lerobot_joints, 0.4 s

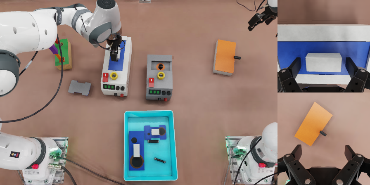R joints -22 -1 22 -120 1 120 -21, 540 -520 281, 0 0 -100, 37 -93 0, 87. L joints -12 27 -26 -109 13 131 -129, 501 152 125, -3 0 -100, 100 -9 -3, 88. Camera -38 27 1054, 32 1 -95, -1 -100 -1
{"right_j1.pos": -21.6, "right_j2.pos": -1.4, "right_j3.pos": 21.5, "right_j4.pos": -120.1, "right_j5.pos": 0.9, "right_j6.pos": 119.7, "right_j7.pos": -20.7, "right_grip.pos": 99, "left_j1.pos": -11.7, "left_j2.pos": 26.6, "left_j3.pos": -25.6, "left_j4.pos": -108.7, "left_j5.pos": 12.6, "left_j6.pos": 130.8, "left_j7.pos": -129.0, "left_grip.pos": 100}

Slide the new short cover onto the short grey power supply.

{"right_j1.pos": -21.6, "right_j2.pos": -1.4, "right_j3.pos": 21.5, "right_j4.pos": -120.1, "right_j5.pos": 0.9, "right_j6.pos": 119.7, "right_j7.pos": -20.7, "right_grip.pos": 100, "left_j1.pos": -11.6, "left_j2.pos": 26.0, "left_j3.pos": -25.7, "left_j4.pos": -109.1, "left_j5.pos": 12.7, "left_j6.pos": 130.8, "left_j7.pos": -129.1, "left_grip.pos": 100}
